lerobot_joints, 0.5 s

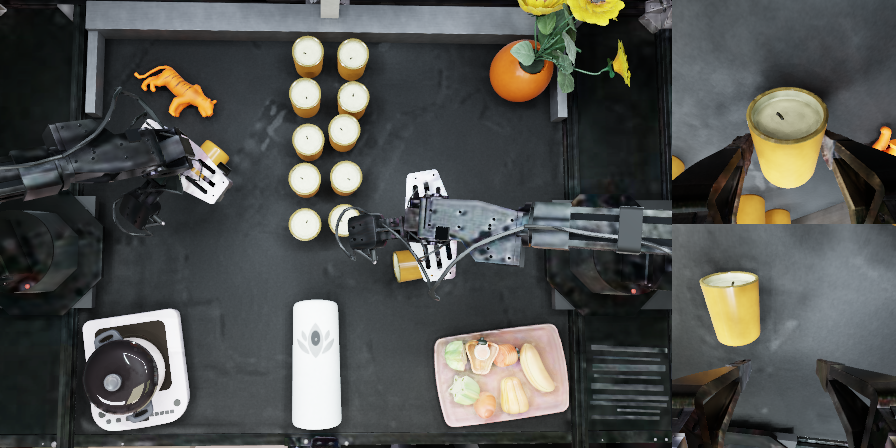R joints -6 6 24 -2 72 -12, 38 -167 82, 0 -20 -98, 99 15 -3, 54. L joints 25 -2 43 6 40 151, 145 200 50, 13 -10 -99, 61 79 0, 49. Camera -9 6 856, 7 -3 -100, 0 -100 3
{"right_j1.pos": -6.0, "right_j2.pos": 6.0, "right_j3.pos": 23.6, "right_j4.pos": -2.0, "right_j5.pos": 71.9, "right_j6.pos": -11.6, "right_grip.pos": 98, "left_j1.pos": 25.3, "left_j2.pos": -2.0, "left_j3.pos": 43.2, "left_j4.pos": 5.6, "left_j5.pos": 40.1, "left_j6.pos": 151.0, "left_grip.pos": 88}

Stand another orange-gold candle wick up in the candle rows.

{"right_j1.pos": -6.1, "right_j2.pos": 5.3, "right_j3.pos": 23.4, "right_j4.pos": -2.1, "right_j5.pos": 71.9, "right_j6.pos": -11.5, "right_grip.pos": 100, "left_j1.pos": 26.7, "left_j2.pos": -15.5, "left_j3.pos": 49.4, "left_j4.pos": 2.7, "left_j5.pos": 31.9, "left_j6.pos": 138.0, "left_grip.pos": 10}
